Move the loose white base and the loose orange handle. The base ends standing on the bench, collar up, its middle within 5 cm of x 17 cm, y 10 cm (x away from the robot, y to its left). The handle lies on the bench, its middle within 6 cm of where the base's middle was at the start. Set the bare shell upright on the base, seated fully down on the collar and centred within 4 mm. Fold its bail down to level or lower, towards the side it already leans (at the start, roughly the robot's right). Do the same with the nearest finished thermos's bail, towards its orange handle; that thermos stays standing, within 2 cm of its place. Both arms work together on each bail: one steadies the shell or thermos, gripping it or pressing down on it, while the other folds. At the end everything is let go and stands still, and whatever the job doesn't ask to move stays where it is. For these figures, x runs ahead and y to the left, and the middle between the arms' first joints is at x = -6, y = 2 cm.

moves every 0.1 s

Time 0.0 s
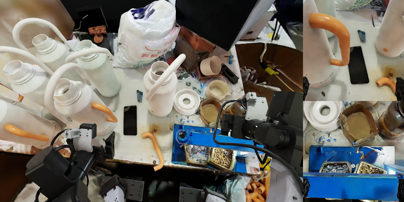C563 R565626292504589545599502487094 L447625286511556582599498489094

R497505503500495500460 L500506506498501499460
R494510507499491501460 L500513512495503498460
R489517512499483502470 L500523521492504497478
R485521518500477503490 L499528527490503496500
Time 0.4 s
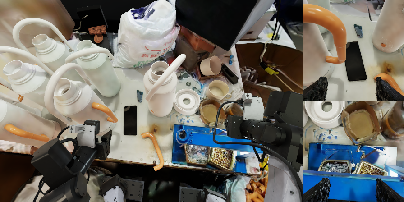C563 R564628293502590543600502492050 L448630288515560578599495485054

R482524521500473503495 L506531522491499497500
R480524523501471503500 L512530515492495498500
R479523525502469503500 L518527506494490500500
R478523525503469503500 L517523502496486501500
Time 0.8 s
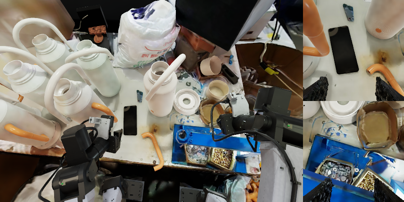C563 R560638299488591538598505519046 L456645292521573565597489480053

R478523525503469503500 L516521499498482501500
R478524525503469503500 L514521499499479501500
R478524525503469503500 L514521499499477501500
R478525525503469503500 L513519499500476501500
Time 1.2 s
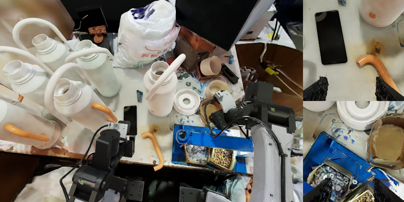C563 R555647306476591533589507545046 L467654288516578561599492485053

R478525524503469503500 L512518499500474500500
R478525524503469504500 L512520499500474500500
R479524524503469504500 L514521498500474501500
R479521525504469504500 L515522495500475501500
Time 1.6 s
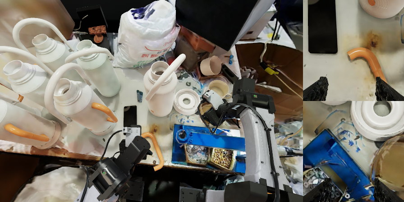C563 R551658312467592522573510568046 L477662285506581558600494498053

R479518527505469504500 L516522494500475501500
R479516526506469504500 L514523492500475501500
R479518525505469504500 L514524491499476501500
R479519523504470504500 L515523490499478501500
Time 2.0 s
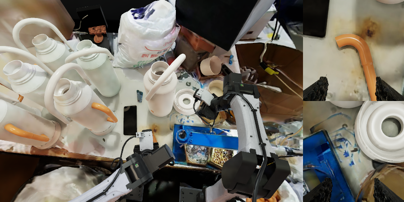C563 R548665320462591516554509584046 L485671281495584554599498511053

R479518522503471504500 L516518492501480501500
R480515516502474505500 L516512494502482500500
R481512509500478505500 L515506497503485499500
R484506499498485505500 L508498501504488498500
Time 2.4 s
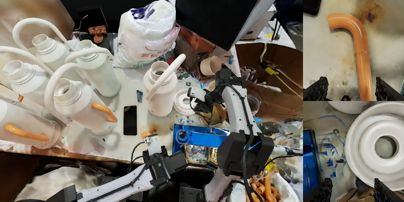C563 R544673329459591510530503595046 L492680277486586548597502526053

R485504496496487505500 L506497502504490499500
R485503496495488505500 L507498502503492500500
R486504497495489505500 L508499501502493501500
R486506494494490506500 L506499500502494501500
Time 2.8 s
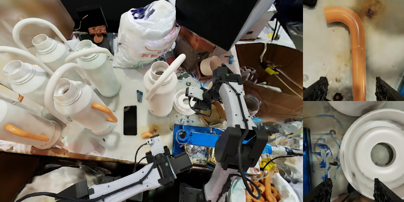C563 R543675332459591507521502598046 L494682276483587547595501532053

R486505491494491506500 L506498500502495501500
R486503492494492505500 L506498499502496501500
R486502492494492505500 L506499499502496501500
R486502493494492505500 L505499499501496501500
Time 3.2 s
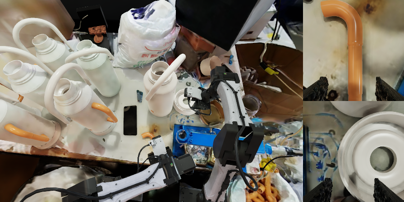C563 R543676333458591505515502599046 L496683275482587546594502534053

R487502491494494505500 L504497501501496501500
R489501489493495505500 L502495501502497500500
R489499487493497505500 L501495501
R489499488493497505500 L500495501
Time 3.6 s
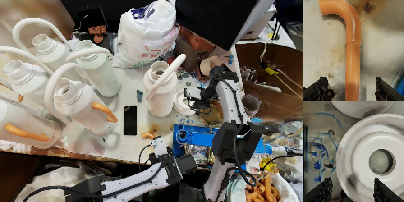C563 R542677334458591504512501599046 L497684275481587546593501536053

R489499488493498505500 L499495501
R489499488493498505500 L499495501
R491499489494498505500 L499495501
R493499490495499504500 L498495501
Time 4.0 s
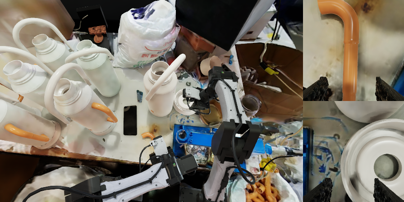C563 R540677332456590500510505599046 L498684275482587546593500537053

R496499493497500502500 L496497501
R498499496 L495498500500500503500
L495499500500500504500
L496499500
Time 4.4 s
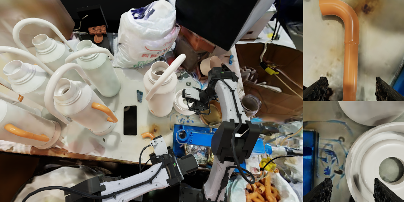C563 R539677331454589498510507599046 L498683275481586547593500537053

L497500500
L498500500
hold
hold
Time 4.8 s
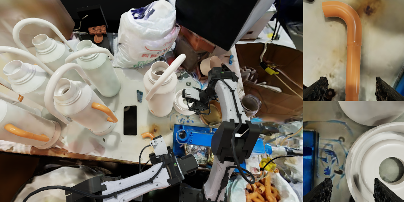C563 R539677331454589498510507599046 L497683275479586547593502537053

hold
hold
hold
hold
hold
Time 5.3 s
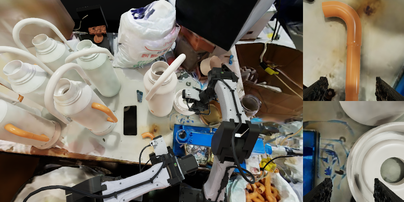C563 R539677330454589497510508599046 L497683276479586547593502537053

hold
R501498501
R498509500 L499511502
R495517499 L499520503
R494521500 L499526504500501499500
R496510507505500499500 L499523504
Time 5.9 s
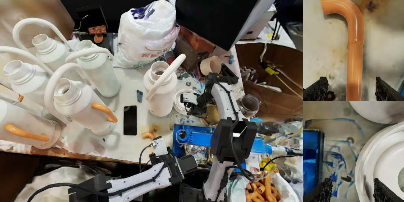C563 R537684327453588492509514599046 L497686275478586546593504537053

R498505511507501499500 L501520505
R499503511507501499500 L502518506501501497500
R498505508506501500500 L500519506
R498503508506501500500 L499518506
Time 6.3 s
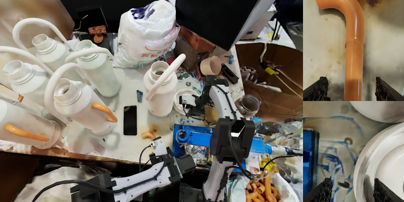C563 R536688327454588493509513599046 L497691276479586546593503537053

R498501509506501500500 L500516506
R498499509506501500500 L500515505
R498499509506501500500 L499515505501502499500
R497499508505501500500 L498515505
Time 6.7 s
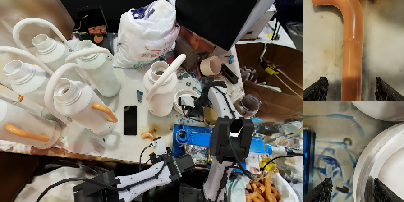C563 R536691326454588493509512599046 L497693276479586547593502537053

R498496509505501500500 L498512504
R499494509506501500500 L499509504
R500493509505501500500 L499507503
R500493508505501500500 L498506503
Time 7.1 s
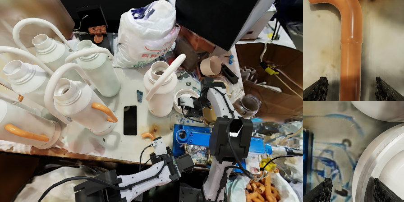C563 R535692327454589493509512599046 L497695277480586547593502537053

R500492508505501500500 L497506503
R500492508505501500500 L497506503
R500493507504501500500 L498505502
R500495505 L500503501
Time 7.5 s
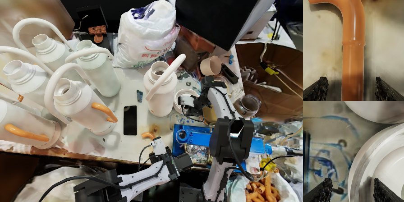C563 R535690328454589497509509599046 L496696277480586547593502536053

R500498503
hold
hold
hold
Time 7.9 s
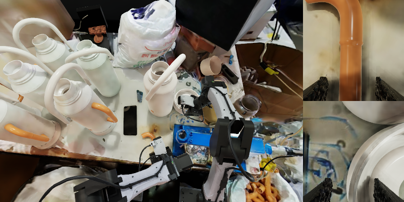C563 R535690328454589497510508599046 L497696277481586548594501535053

R500499501500500500492 L499500500499500500492
R500499501500500500492 L499500500499500500492
R500499501500500500484 L499500500499500500484
R500499501500500500484 L500500499500500500484
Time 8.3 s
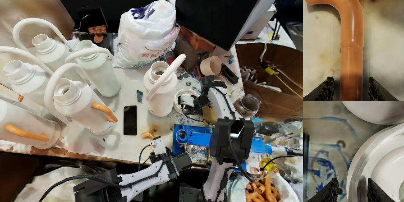C563 R535690328454589497510508599029 L496696278481586548593501536036

R500499501500500500484 L500500499500500500484
R500499501500500500484 L500500499500500500484
R500499500500500500486 L500500499500500500484
R500500499500500500490 L500500499500500500486
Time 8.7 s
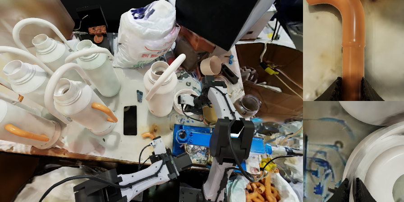C563 R535690329454589498510507599010 L496696278480586548593502536022

R500501497499500500492 L500500499500500500492
R500501497499500500495 L500500499500500500492
R500501497499500500495 L500500499500500500492
R500501497
R500501498
R500501498
R500501498
R500501498
R500501498
R500501498
R500501498
R500501498
R500501498
R500501498
R500501498
R500501498
R501494501 L500490500
R502487504499501500491 L500481500
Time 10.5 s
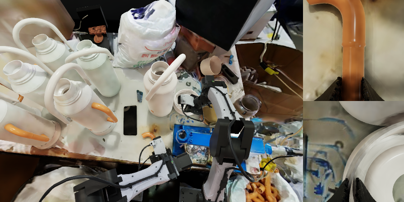C563 R535689329454589498510507599010 L496696278480586547593502536022

R504475509500503500491 L500463500500504500490
R505465514500504500491 L503445502501507499490
R508455515501508500491 L504439504501515500490
R510450511501512501491 L501443503501522503490
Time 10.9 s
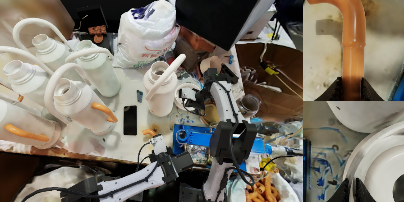C563 R536678333454589502513505599010 L497683278486585550596498529022

R514447502500517503491 L496450502501527507490
R519440497501521505491 L496452502501529508490
R524434491504524506491 L499450504502530507490
R527431488507525507491 L501449506502531505490
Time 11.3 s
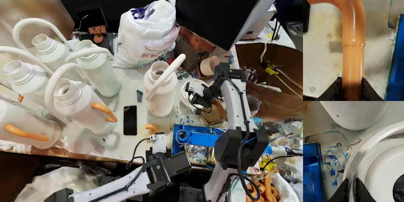C563 R541663331453587511532506595009 L496670279495584554600503504022

R528438483507525507491 L504450508502531505490
R528450478505525508491 L507451508501532504490
R528461476504525509491 L513452509500533504490
R529464476504524509491 L517452511499533503490
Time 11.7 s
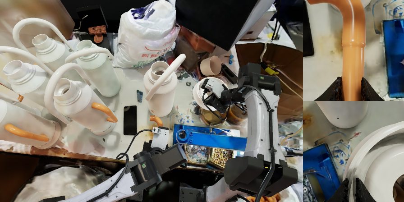C563 R551647322453584527555505583010 L496658283504583555597509478022

R528466478506523507491 L523454514499533502490
R527466479507522506491 L528457517498532501490
R520474485506517505491 L527469513498527501490
R519479486507515504491 L531473516497526501490
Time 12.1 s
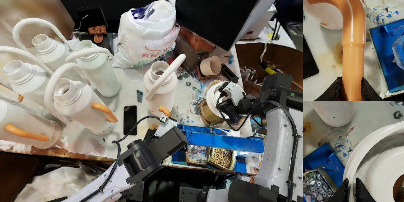C563 R559639313456581539572506570010 L501648288513585551589513456022

R518484484506514504491 L534473518497525500490
R521485480506515503491 L539469524498524498490
R517485490507511501491 L541473526498522497490
R510487500507506500491 L542479527498520496490
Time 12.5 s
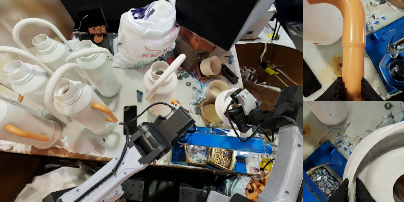C563 R564636305459579546581507559010 L510642297518588545579514441022

R505492507506502500491 L542483529497518496490
R504495509505501500491 L533486521498515496490
R505495509505501499491 L531493521498511495490
R505494510505501499491 L531500522498508494490
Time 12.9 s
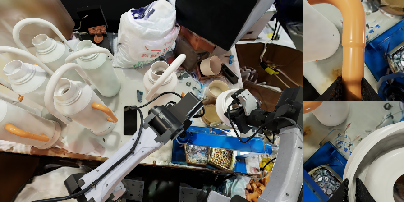C563 R564636305459578546581508558010 L518643304519590540573514433022

R504495509504500499491 L535504529498505494490
R504495508504500498491 L531501525499504493490
R504496508504500498491 L530504525500502492490
R504496506503500498491 L530506527501499490490
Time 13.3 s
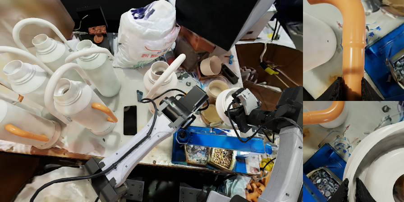C563 R564635306459577548581507558010 L522650310516593535573513433022

R503497505 L534511533502497489490
R502498503 L532506530503497489490
R502499502 L531508530503494488490
L531509531504492487490
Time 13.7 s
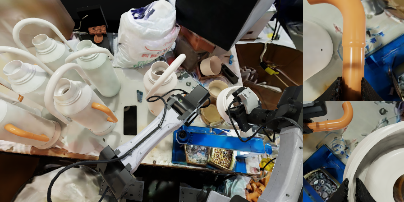C563 R564634307460577550581505558010 L526660314513594533575512435022

L532515534504489487490
L528511531503491488490
L526514531503490488490
L525515533504489489490
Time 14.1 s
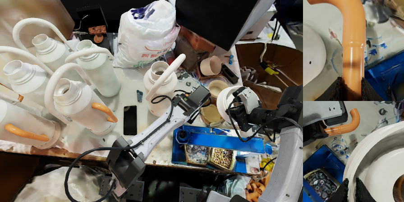C563 R564634307460577550581505558009 L530669319512594532581509442021

L527519536505487489490
L524514532505489490490
L524514533505488490490
L525513536506487489490
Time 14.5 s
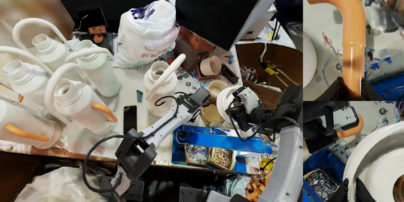C563 R565634307460577550581505558009 L533679322509595530585508449021

L526519540506486489490
L522514535506488491490
L520513533506489491490
L519508533508490490490
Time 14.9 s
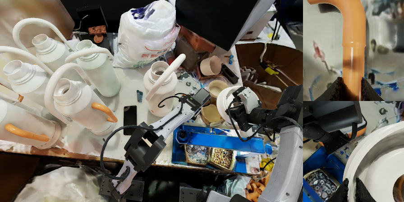C563 R565634307460577550581505558009 L536689328506595531591508459021

L520507534509490489490
L518507533508491490490
L517503529507493491490
L513504525507495492490
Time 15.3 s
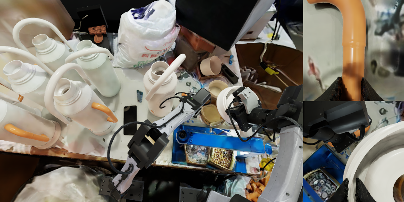C563 R565634307460577550581505558009 L538693332507593536593506465021

L509506523507496492490
L507507521508496492490
L505508520508496493490
L504508518507496493490
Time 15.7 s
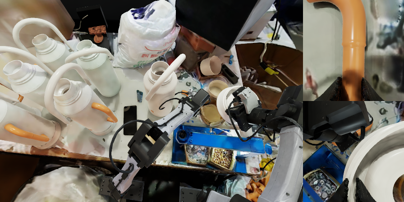C563 R565634307460577550581505558009 L539695336509590542594506468021

L503507516506497493490
L502507515505497493490
L501505512504498494490
L500503509502498496490
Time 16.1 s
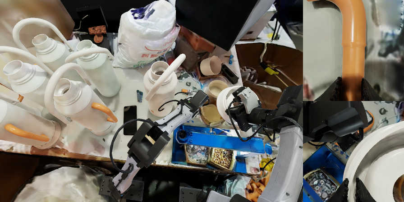C563 R565634307460577550581505558009 L540696338511588546595504469021

L501503509501498496490
L500503509501498496490
L501503509501498496490
L501503509501498496490
L501503509501499497490
